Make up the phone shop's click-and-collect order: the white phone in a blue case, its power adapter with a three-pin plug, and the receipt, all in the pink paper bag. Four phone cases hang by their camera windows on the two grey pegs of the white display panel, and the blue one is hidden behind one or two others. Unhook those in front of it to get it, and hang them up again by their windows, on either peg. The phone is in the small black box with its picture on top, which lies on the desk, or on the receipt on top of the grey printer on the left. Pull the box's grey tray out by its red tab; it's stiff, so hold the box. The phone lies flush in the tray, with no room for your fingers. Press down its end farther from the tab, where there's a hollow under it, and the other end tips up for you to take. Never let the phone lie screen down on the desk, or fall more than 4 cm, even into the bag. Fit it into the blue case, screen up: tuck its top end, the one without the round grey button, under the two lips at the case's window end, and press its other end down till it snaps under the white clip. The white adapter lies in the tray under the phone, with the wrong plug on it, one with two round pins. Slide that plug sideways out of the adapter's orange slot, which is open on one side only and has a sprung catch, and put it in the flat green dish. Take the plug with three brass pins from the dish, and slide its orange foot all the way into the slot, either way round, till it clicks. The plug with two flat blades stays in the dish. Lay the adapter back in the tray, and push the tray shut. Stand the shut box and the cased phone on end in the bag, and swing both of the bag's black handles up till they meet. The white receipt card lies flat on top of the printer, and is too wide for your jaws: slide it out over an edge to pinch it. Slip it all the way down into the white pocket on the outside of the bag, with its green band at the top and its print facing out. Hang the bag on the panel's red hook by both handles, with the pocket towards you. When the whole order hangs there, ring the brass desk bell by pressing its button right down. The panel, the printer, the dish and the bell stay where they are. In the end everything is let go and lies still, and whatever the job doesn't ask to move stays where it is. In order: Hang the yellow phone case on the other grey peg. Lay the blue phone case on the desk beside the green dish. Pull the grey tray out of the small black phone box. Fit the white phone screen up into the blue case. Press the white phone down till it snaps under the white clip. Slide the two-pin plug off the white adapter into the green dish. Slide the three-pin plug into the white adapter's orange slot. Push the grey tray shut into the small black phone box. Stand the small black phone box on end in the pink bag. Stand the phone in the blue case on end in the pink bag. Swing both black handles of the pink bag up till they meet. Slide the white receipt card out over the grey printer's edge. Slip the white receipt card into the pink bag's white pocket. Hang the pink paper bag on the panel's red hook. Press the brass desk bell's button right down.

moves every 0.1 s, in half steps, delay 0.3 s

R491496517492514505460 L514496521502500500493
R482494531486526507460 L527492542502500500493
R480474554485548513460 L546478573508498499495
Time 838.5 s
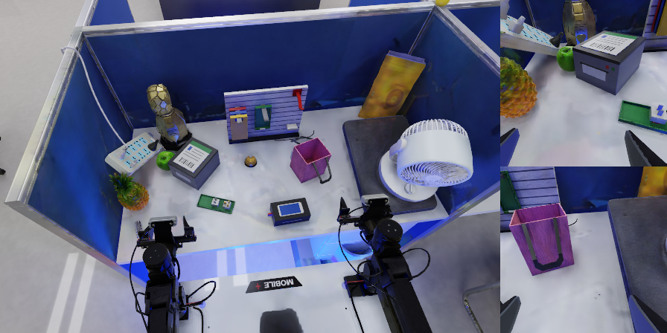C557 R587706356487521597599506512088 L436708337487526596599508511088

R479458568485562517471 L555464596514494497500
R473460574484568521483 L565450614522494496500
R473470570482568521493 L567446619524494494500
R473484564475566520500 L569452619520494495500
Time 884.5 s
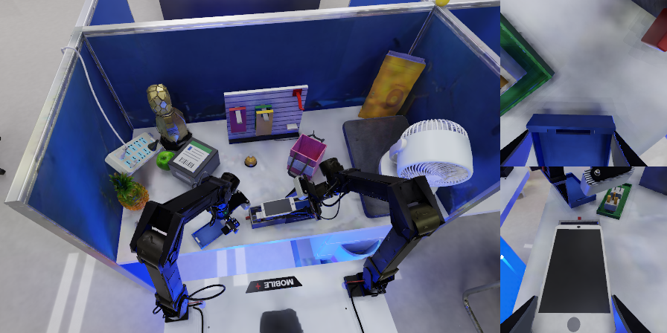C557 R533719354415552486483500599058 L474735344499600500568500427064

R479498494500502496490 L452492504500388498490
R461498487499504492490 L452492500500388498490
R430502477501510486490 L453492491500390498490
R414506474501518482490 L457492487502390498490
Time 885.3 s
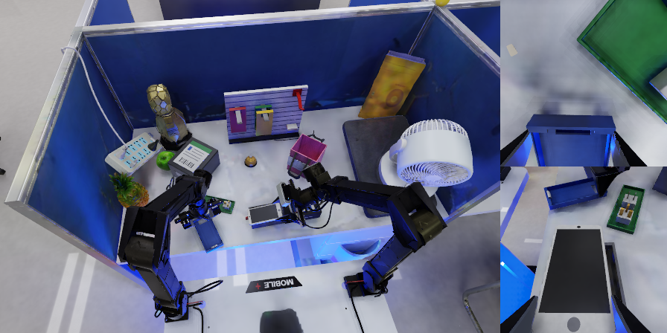C557 R516719345420559488486501599058 L456735344499600499580501560063

R390504482503528482490 L474496476502408498490
R396508484503526484490 L479498482502424498490
R412514497503520488490 L489508493502454498490
R422522506503516490490 L496520498502478500490
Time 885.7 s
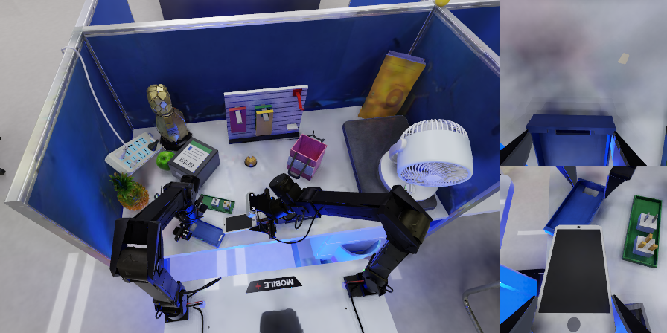C557 R497718338426567495494502600058 L451735339499600500534501594063

R437524515506514494490 L500514502500492500490
R447524516506512498490 L500504502
R469512514506508500490
R485502517506508502490
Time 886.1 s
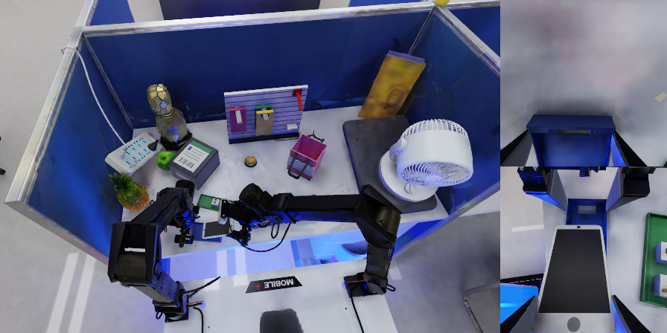C557 R479722335432573500502502600058 L448737337500600500508500600064

R493494519506506504490
R495496516506506504490
R493494517506506504490
R495496514506506502490
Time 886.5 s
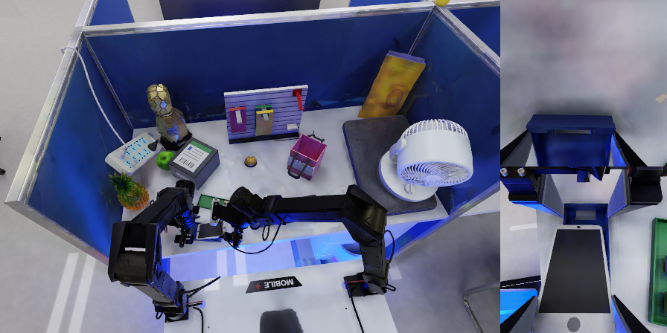C557 R476724334432574500503502600058 L448737337500600500507500600064

R497498512504506500490
R497498508
R498498504
hold
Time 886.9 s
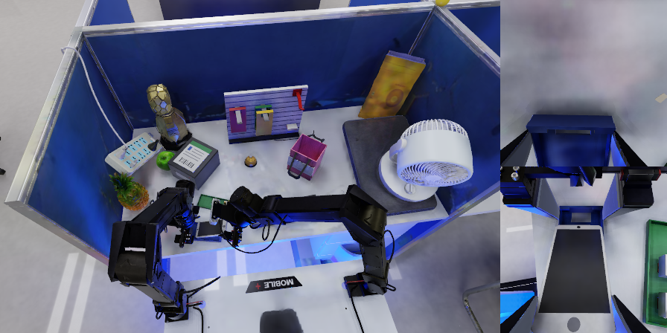C557 R475724336432573503505500600058 L448737337500600500507500600064

hold
hold
hold
R490510497500498502490
